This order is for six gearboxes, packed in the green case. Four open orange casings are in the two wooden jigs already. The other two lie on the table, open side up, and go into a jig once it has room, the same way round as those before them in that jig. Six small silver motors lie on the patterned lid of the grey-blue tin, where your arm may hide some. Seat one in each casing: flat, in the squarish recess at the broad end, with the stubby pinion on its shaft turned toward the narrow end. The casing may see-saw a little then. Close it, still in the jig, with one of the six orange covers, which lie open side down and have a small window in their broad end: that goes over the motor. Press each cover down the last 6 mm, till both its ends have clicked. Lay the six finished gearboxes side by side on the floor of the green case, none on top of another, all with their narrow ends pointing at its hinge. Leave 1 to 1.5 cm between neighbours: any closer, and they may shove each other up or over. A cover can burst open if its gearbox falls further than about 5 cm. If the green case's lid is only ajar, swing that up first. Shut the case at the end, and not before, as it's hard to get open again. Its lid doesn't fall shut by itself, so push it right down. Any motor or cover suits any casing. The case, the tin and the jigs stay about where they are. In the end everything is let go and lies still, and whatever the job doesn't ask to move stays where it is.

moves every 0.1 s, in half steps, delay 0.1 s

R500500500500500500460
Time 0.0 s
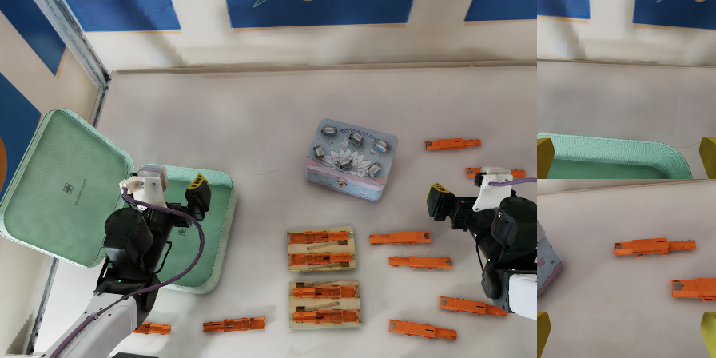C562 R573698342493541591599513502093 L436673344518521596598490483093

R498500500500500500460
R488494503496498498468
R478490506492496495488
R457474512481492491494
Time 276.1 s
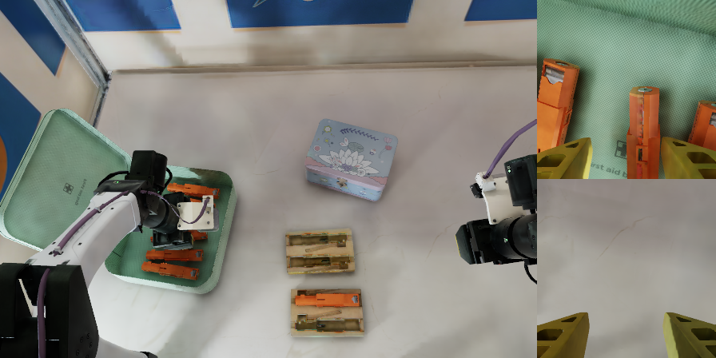C562 R567676304496596528599501512045 L434707329520597514505513401043

L496490520
L496490520
L494490521
L494490521
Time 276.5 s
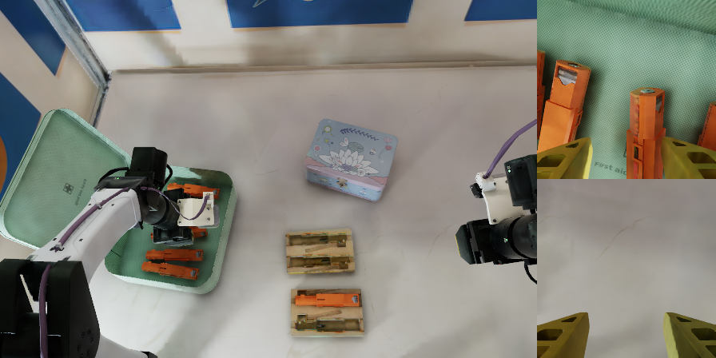C562 R567676304496596528599501512045 L435707331520597515505514401043

L493492519
L493494517
L493496517
L495496516
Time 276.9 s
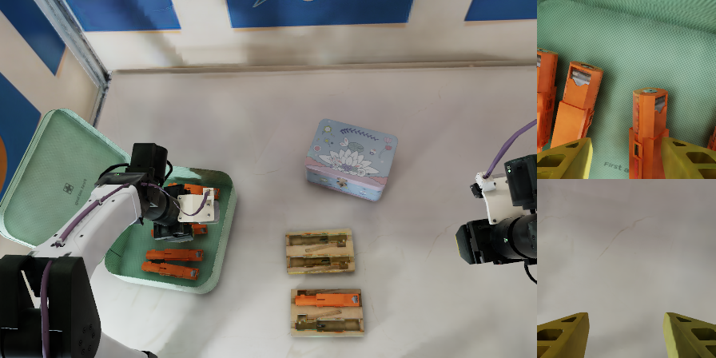C562 R567676304496596528599501512045 L435706332520597515505515401043

L493496517
L493496517
L493496517
L493496515
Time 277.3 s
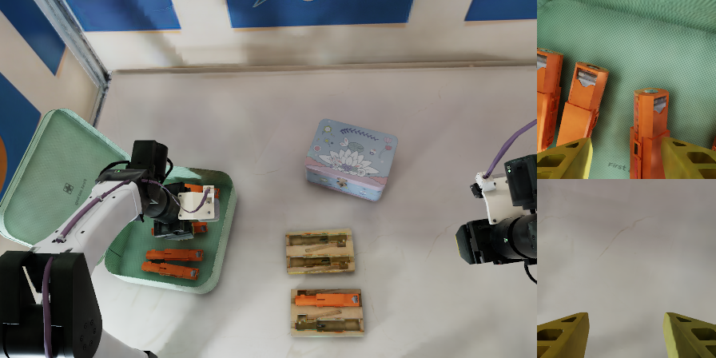C562 R567676304496596528599501512045 L435706334520597515505514401043

L493498513
L493498511
L493498509
L493498507
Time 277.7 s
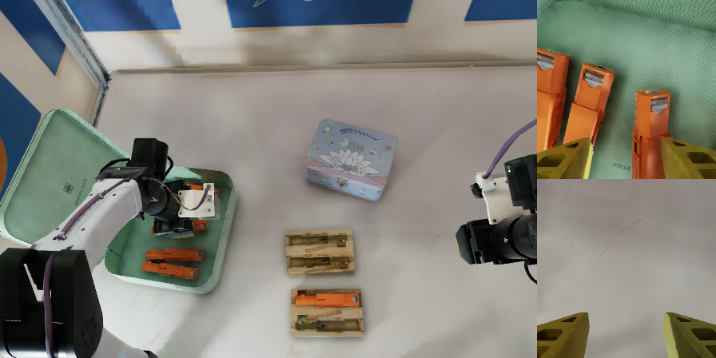C562 R567676304496596528599501512045 L435706335520597515505514401043

L494498500
L494496500
L498498496
L498498496
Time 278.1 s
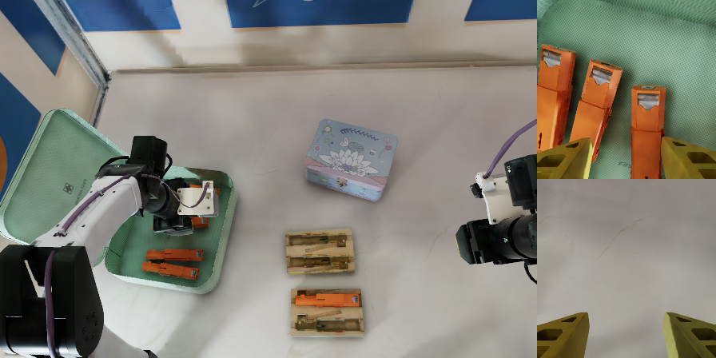C562 R567676304496596528599501512045 L434706336519597515505515401043

L500500496
hold
hold
hold
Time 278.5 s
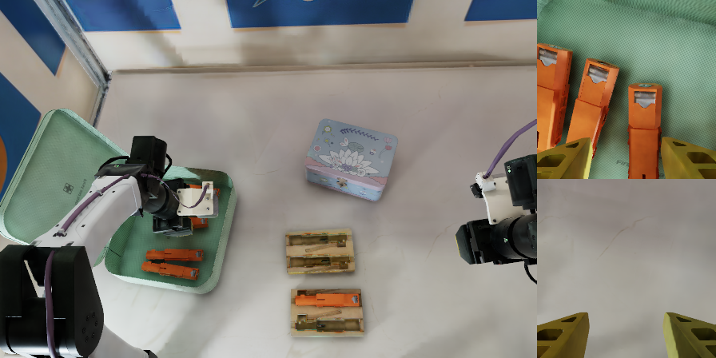C562 R567676304496596528599501512045 L434706335519597514505514401043

hold
L500496500
L500492498
L500488496
L500482496
L498480496500500500500
L496478496
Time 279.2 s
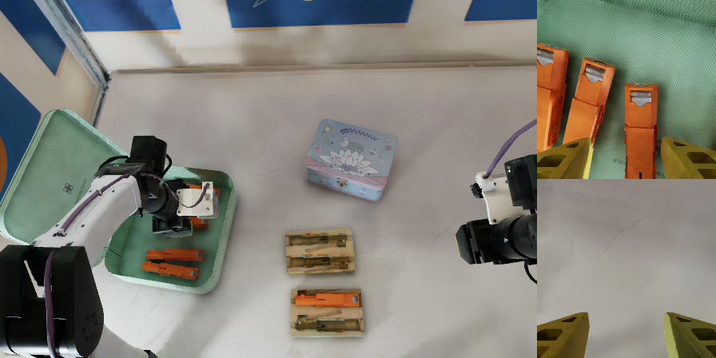C562 R567676304496596528599501512045 L434705334519597513505512401043

L492482495496500500493
L489486493494500500493
L487490493492500499500
L487498489488500499500
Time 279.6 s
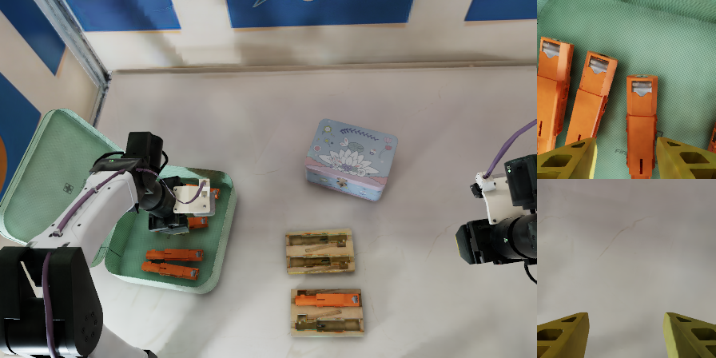C562 R567676304496596528599501512045 L432703335519598512505511401037

L489504485486500499500
L491506483484502497500
L491506483484502497500
L489506485486502497500
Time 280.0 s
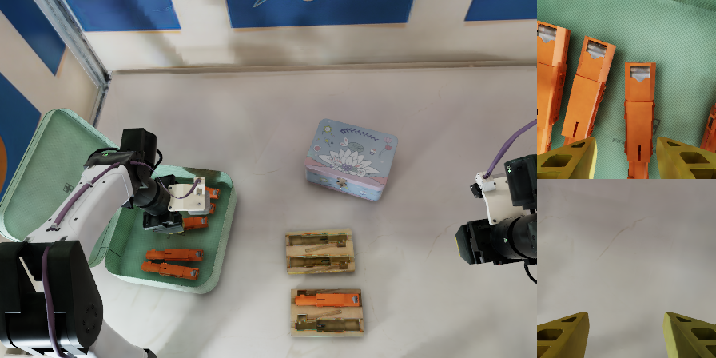C562 R567676304496596528599501512045 L429703334518598506506505400037

L495508484488502497500
L499512484488502497500
L503516488492502497500
L503520490494502496500
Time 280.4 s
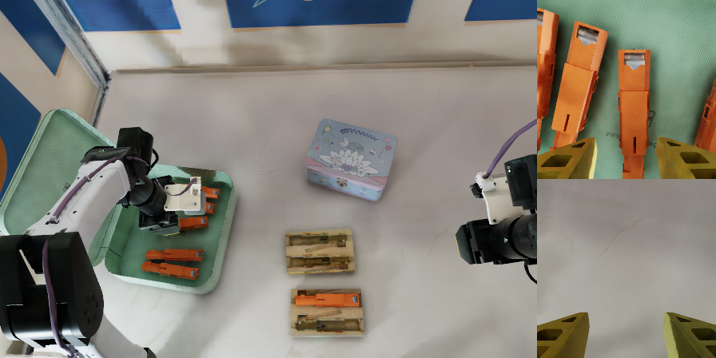C562 R567676304496596528599501512045 L428704333518598502505501400037

L503522492496500496500
L503524492
L505526492
L505526494
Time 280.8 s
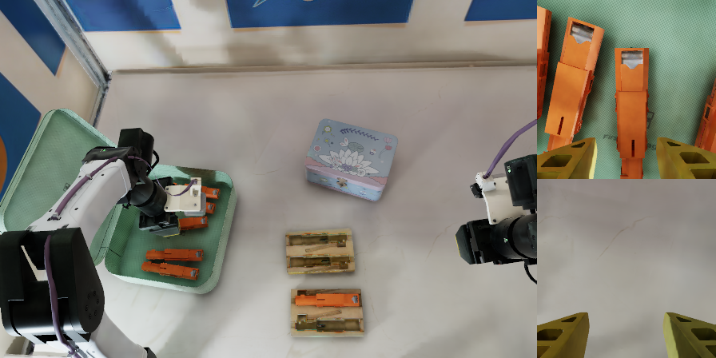C562 R567676304496596528599501512045 L428705333518598501505500400037

L505524494
L505522492
L505520492
L505520492
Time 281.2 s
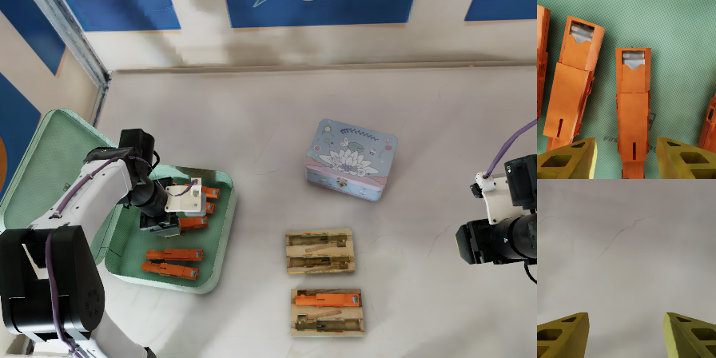C562 R567676304496596528599501512045 L428707333518598501505500400037

L505516494
L506508500
L506502502
L504500502
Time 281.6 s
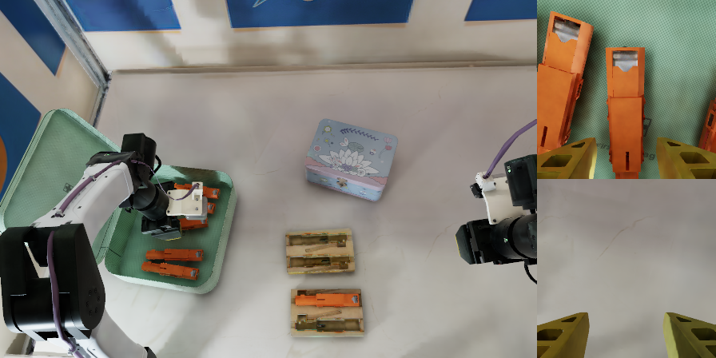C562 R567676304496596528599501512045 L428708332518598500505499400037

L504500498
hold
hold
hold
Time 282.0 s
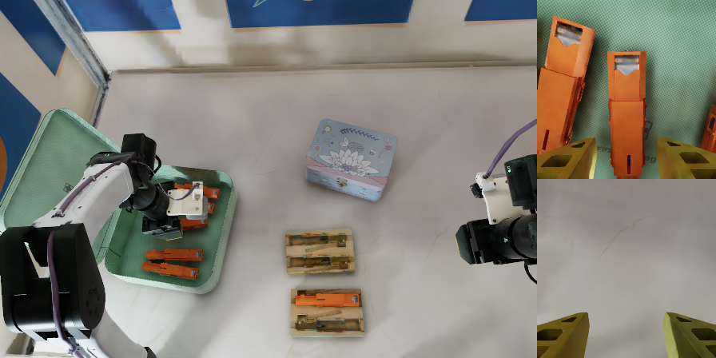C562 R567676304496596528599501512045 L428709332519598500505499400037

hold
L500498500500500500472
L500498500500500500472
L500498500500500500485
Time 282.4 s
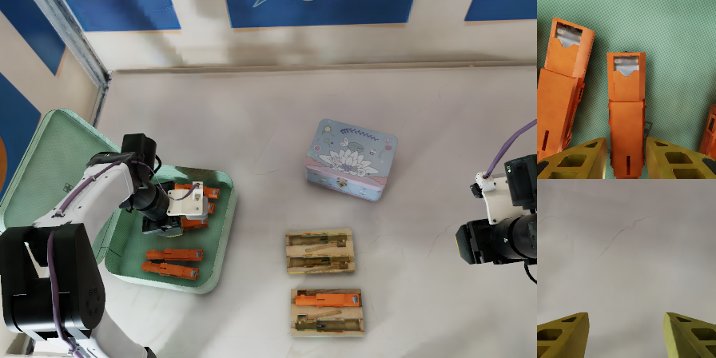C562 R567676304496596528599501512045 L428709332520598500505499400018

L500498500500500500491
L500498500500500500491
L500498500500500500491
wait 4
L500498498500504500490
L500496498498510500490
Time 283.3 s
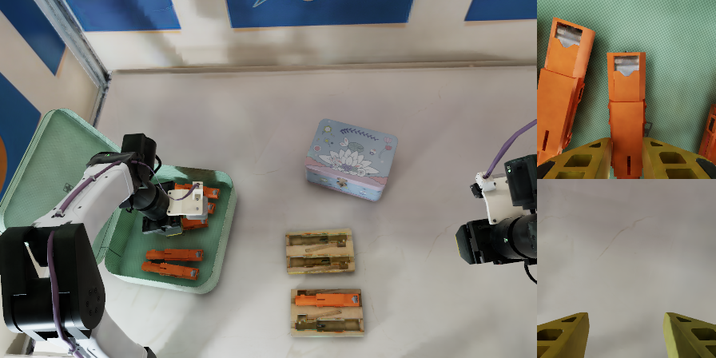C562 R567676304496596528599501512045 L428709332520598500504499400018

L502494496498518500490
L504492494498524502490
L506490496498528502490
L508490499498530502490
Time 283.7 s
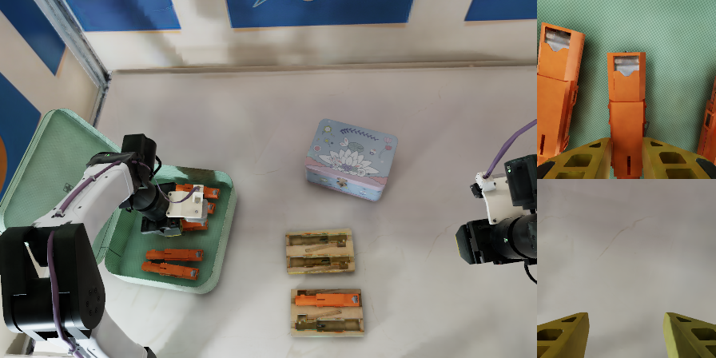C562 R567676304496596528599501512045 L428708331520598499497499400018

L508490505498532502490
L508494505498530502490
L508496505498524502490
L508496503498518502490
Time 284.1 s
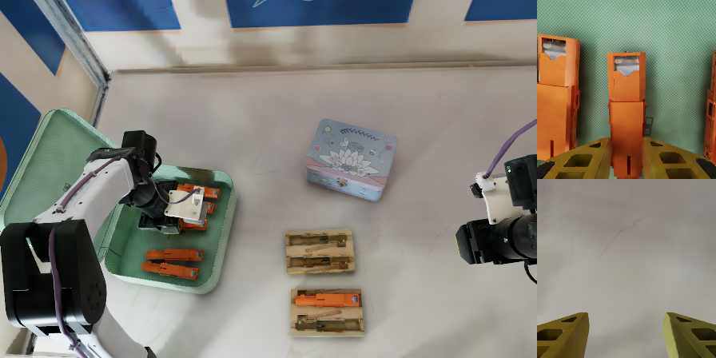C562 R567676304496596528599501512045 L428708333519598497485500401018

L510496503496512502490
L510494505496510502490
L510496505496508502490
L510496505498506502490
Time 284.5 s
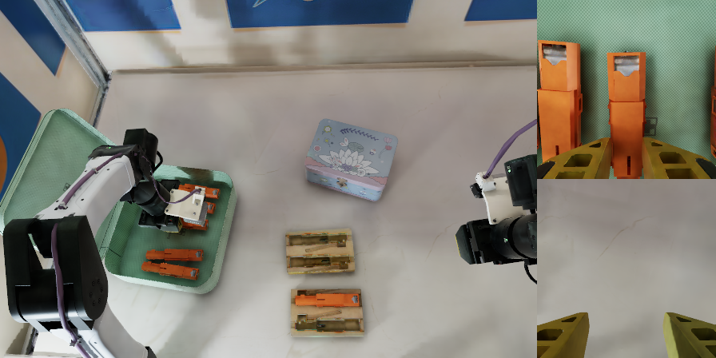C562 R567676304496596528599501512045 L429708334519598496482500402018

L508496503
L508496503
L508496503
L508496503
L508494503
L508494503
L506496502
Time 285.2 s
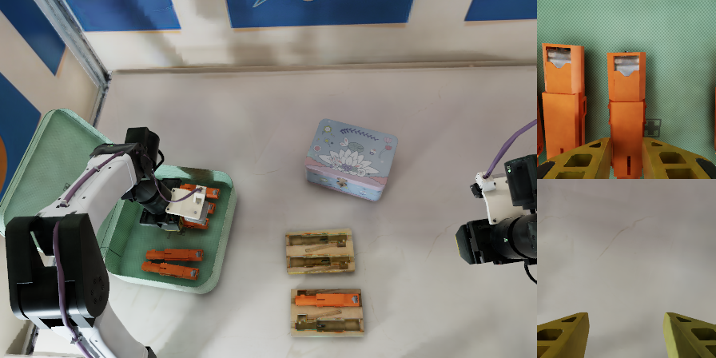C562 R567676304496596528599501512045 L430708334519598496480500402018

hold
L500500496
hold
hold
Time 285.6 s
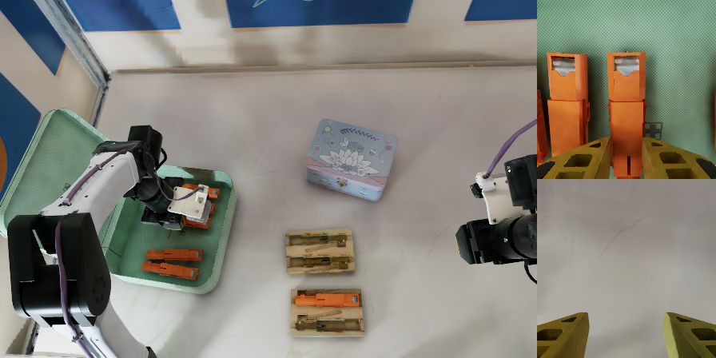C562 R567676304496596528599501512045 L430708334519598495480499402018

hold
L496500500
hold
hold
hold
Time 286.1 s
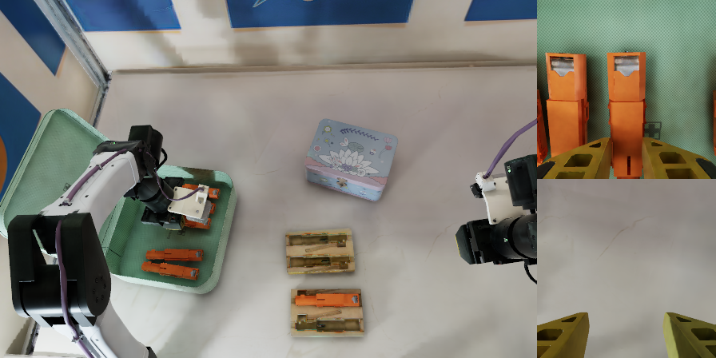C562 R567676304496596528599501512045 L430708334519598495479499402018

hold
hold
L500500502
hold
L500500504
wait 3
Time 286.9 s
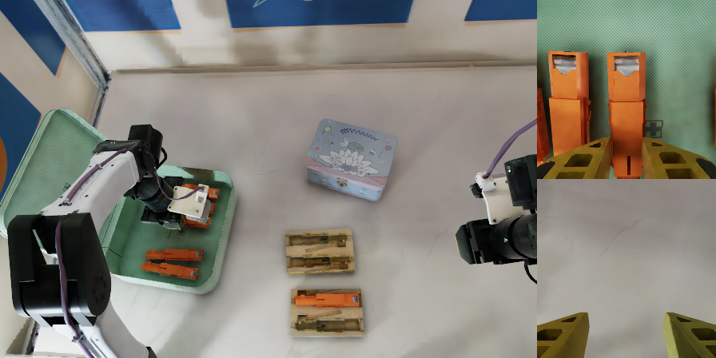C562 R567676304496596528599501512045 L430707334518598495479499402018

L500502500498500500514
L500502500498500500507
hold
hold
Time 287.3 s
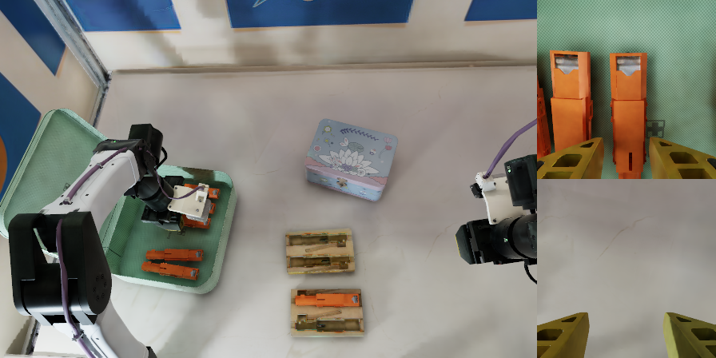C562 R567676304496596528599501512045 L430708335518598495479499402025

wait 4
L500498500
L500492500
L500484498
L500478500
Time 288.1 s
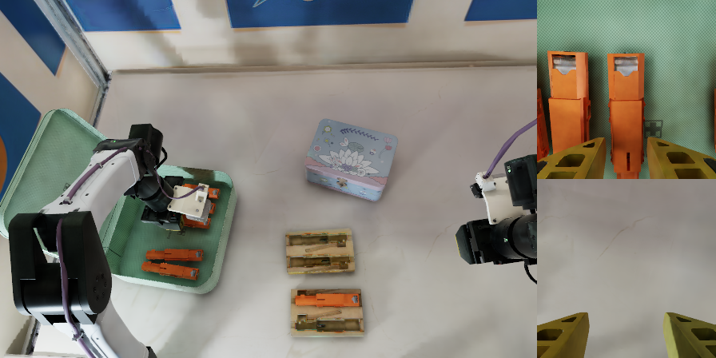C562 R567676304496596528599501512045 L430707335518598494479498402025

L498476500
L493480511
L487484519500504500500
L482490526
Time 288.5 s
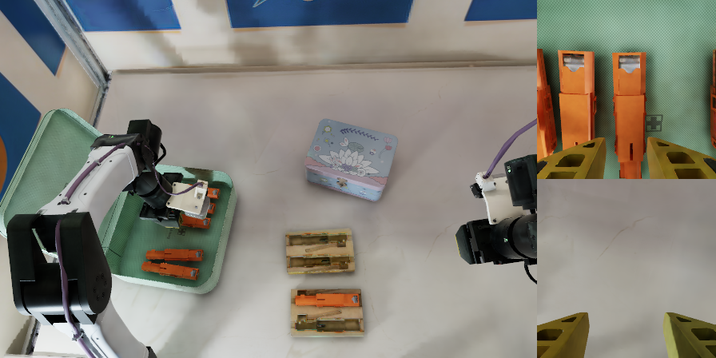C562 R567676304496596528599501512045 L430704337518598495478499403025

L480498526500504498500
L476502522498504498500
L472500522
L474498526500504500500
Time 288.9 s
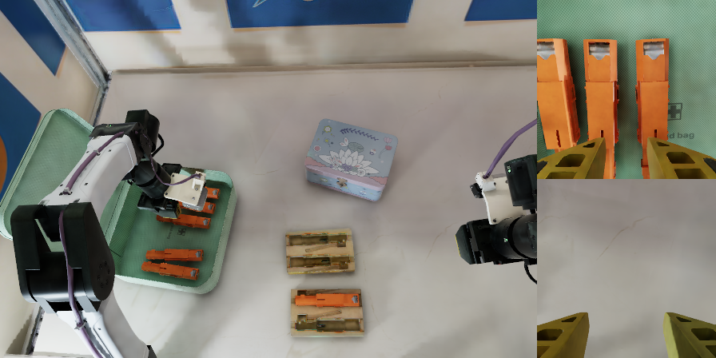C562 R567676304496596528599501512045 L428704341518598494475499403025

L476500526
L478502522500504498500
L475504518
L479508508
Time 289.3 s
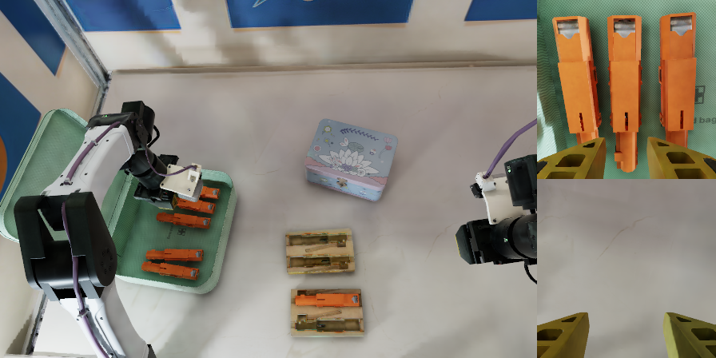C562 R567676304496596528599501512045 L426704346519598494473499404025

L486512501
L492514497
L492516497
L492520497
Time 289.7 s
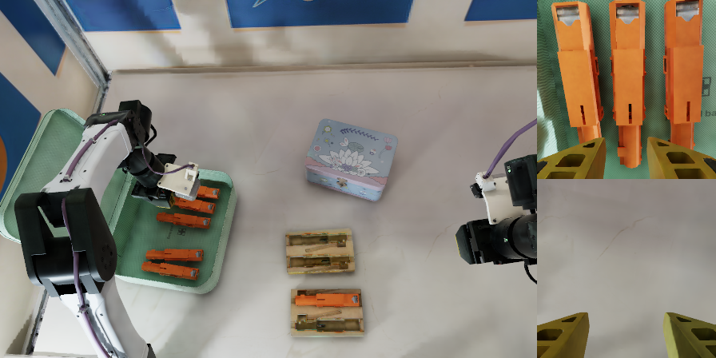C562 R567676304496596528599501512045 L425705346519598494472499404025

L492524497
L492524497
L492526497
L492526499
L492526501
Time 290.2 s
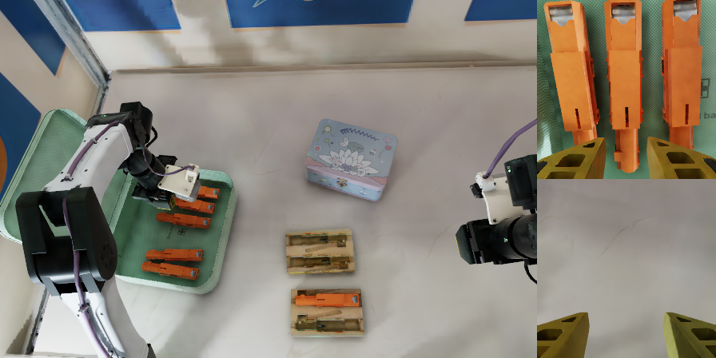C562 R567676304496596528599501512045 L425706346519598493472498404025

L492526501
L492526501
L492526501
L492524503
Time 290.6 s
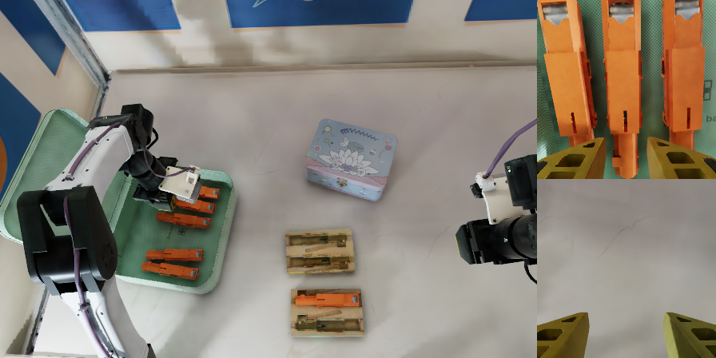C562 R567676304496596528599501512045 L425707346519598492472498404025

L492522503
L492520501
L492518501
L492518501
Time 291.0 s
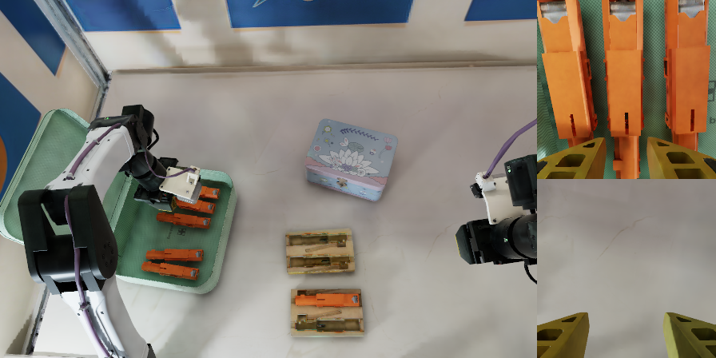C562 R567676304496596528599501512045 L425709346519598492472498404025

L492512503
L494508504
L498504502
hold
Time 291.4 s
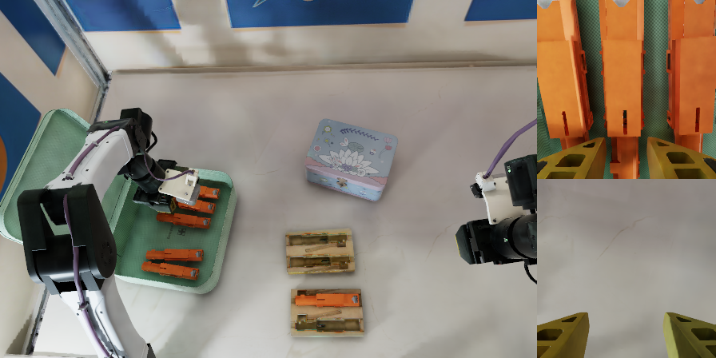C562 R567676304496596528599501512045 L424710346519598494473499404025

hold
hold
hold
hold
L502498498498498500489
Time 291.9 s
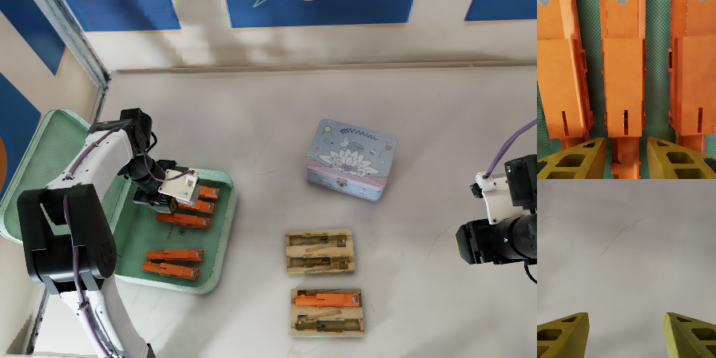C562 R567676304496596528599501512045 L424710346519598494473499404025

L502500496498496500489
L500500496498492500494
L500500494498488500500
L500498494498488500500
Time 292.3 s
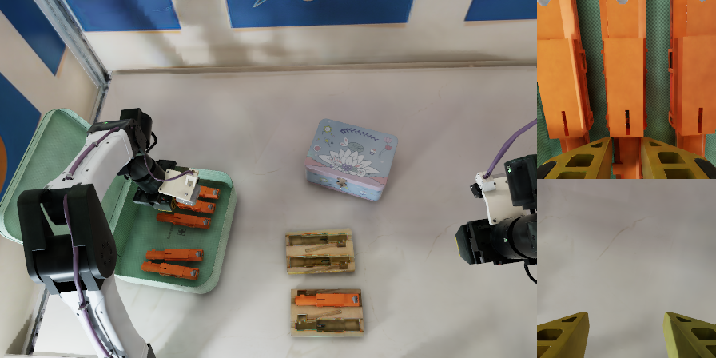C562 R567676304496596528599501512045 L424710346519598494474499404017

L500498494498490500500
L500498494498492500500
L499498492498492500500
L500498494500492500500
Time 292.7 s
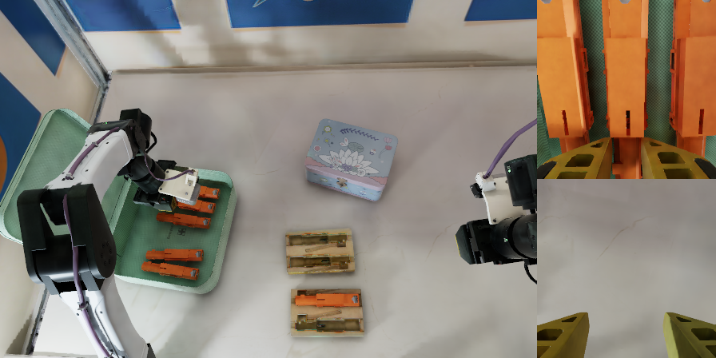C562 R567676304496596528599501512045 L424711346519598494476499403017

L500498494500494500500
L500498494
L500498494
L500498494
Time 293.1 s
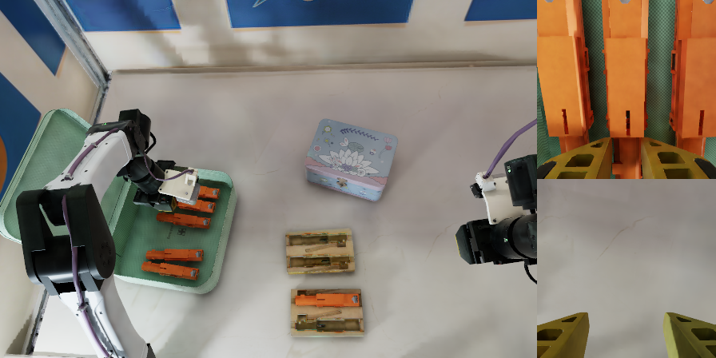C562 R567676304496596528599501512045 L424711346520598495477499403017

L500498494
L500498494
L500498494
L500498494
L500496494
L500494496
L500492496
L500492496
L500492496
L500492496
L500492494
L500492494
L500492494
L500492494
L500492494
L498492494
L498492494
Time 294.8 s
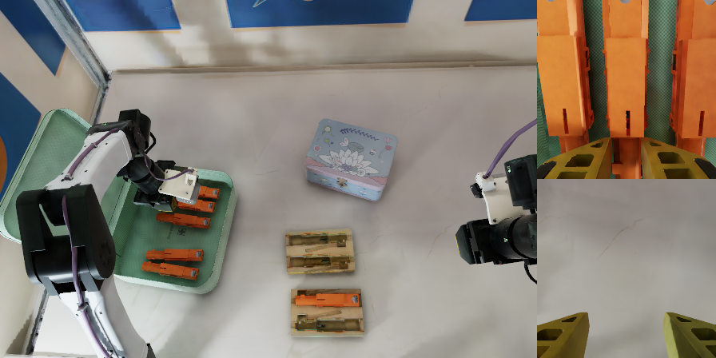C562 R567676304496596528599501512045 L424711346520598495478499402017

L500492494
L498492494
L498492496
L498492498
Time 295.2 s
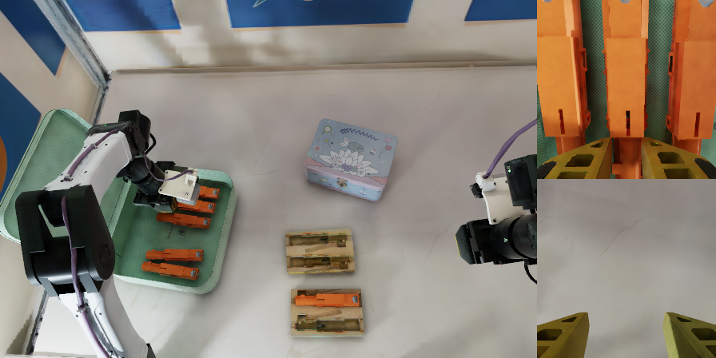C562 R567676304496596528599501512045 L424711345520598494478499402017

L498492500
L498492500
L498494500
L498494502
L498494504
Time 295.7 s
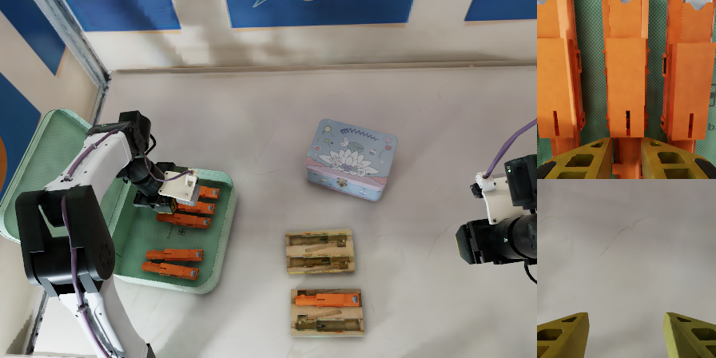C562 R567676304496596528599501512045 L424710344520598493478498402017

L498494506
L498496504
L498498504
L500498504
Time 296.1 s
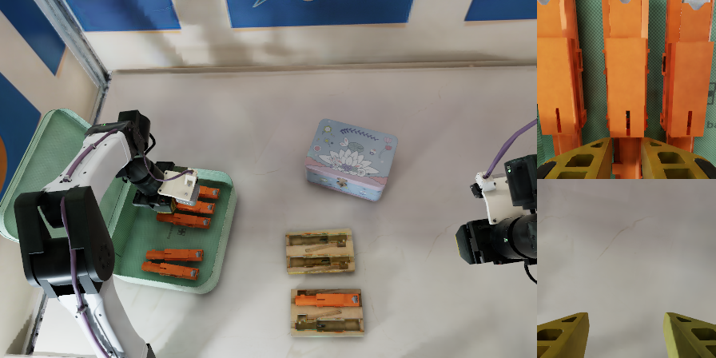C562 R567676304496596528599501512045 L423710345519598494478498402017

L500498504
L500498504
L500500504
L500498504
L500498504
L500498504
L500498504
L500498504
L500498504
L500500504
L500500504
L500500506
L500498506
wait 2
L500504498
L500504498
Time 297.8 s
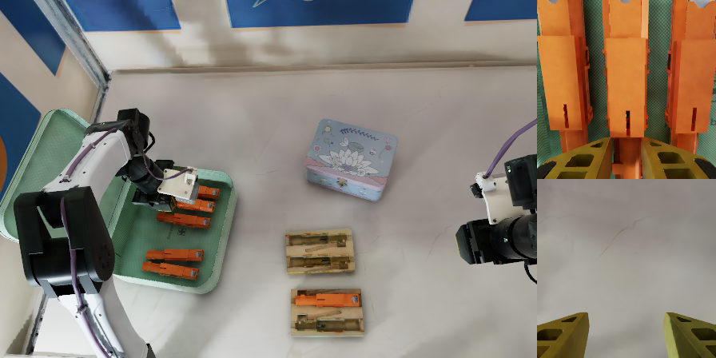C562 R567676304496596528599501512045 L423709345519598495478499402017

L500504498
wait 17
L500502498498500500511
L500502498498500500511
L500502498498500500507
hold
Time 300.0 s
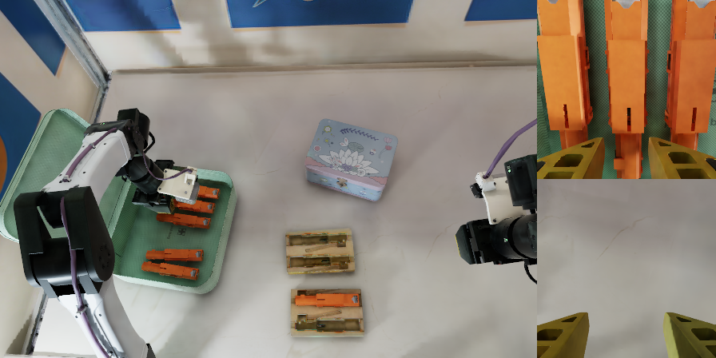C562 R567676304496596528599501512045 L423709345519598495478499402027

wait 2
L500498498
L500496498
L500490496
L502484496
L500476496
L500470498
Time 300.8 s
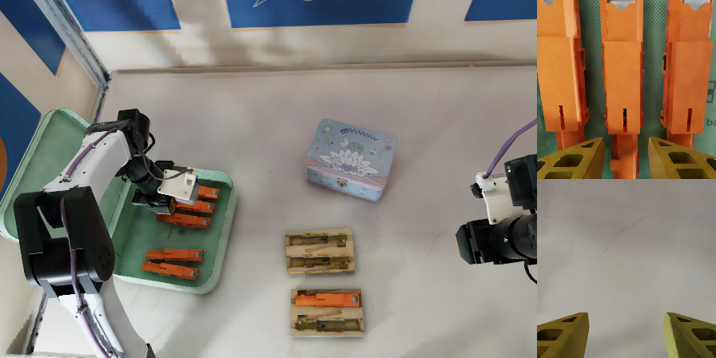C562 R567676304496596528599501512045 L424709344520598493478497402027

L500462500
L498458502
L505462486506496502500
L510466471506494502500
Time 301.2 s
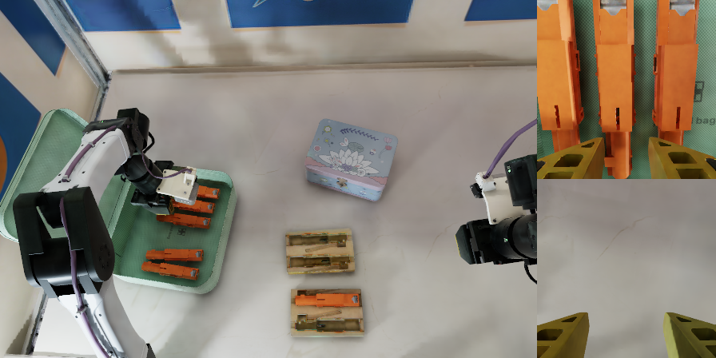C562 R567676304496596528599501512045 L424708343520598492478496402027

L516468451506492502500
L520474446506492502500
L520480448508490501500
L525484456512490501500
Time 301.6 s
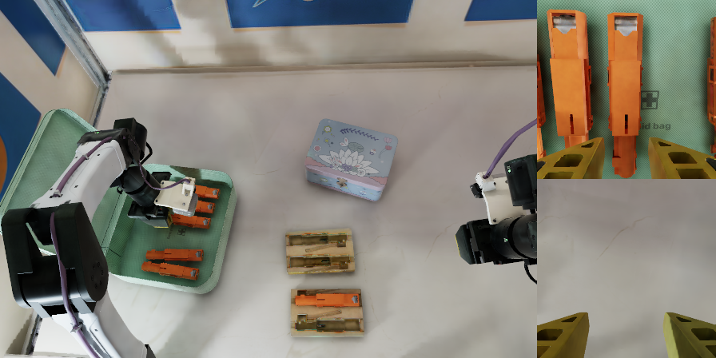C562 R567676304496596528599501512045 L425705333520597490483493402027

L527484458512490501500
L529484462514490501500
L527486462514490501500
L527488460514490501500
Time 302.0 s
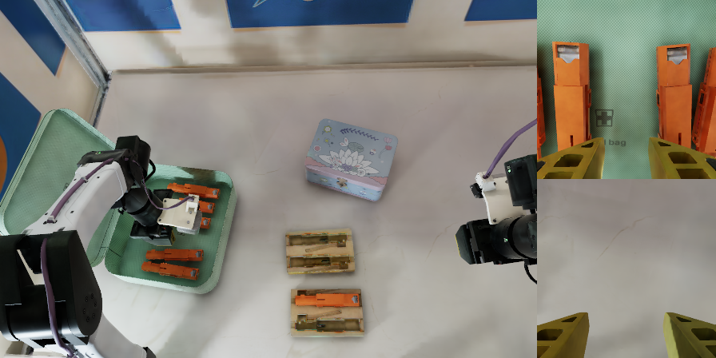C562 R567676304496596528599501512045 L428704322519598491487493401027

L525488464512490501500
L524490470512490501500
L517498485512492499500
L512504495512494499500
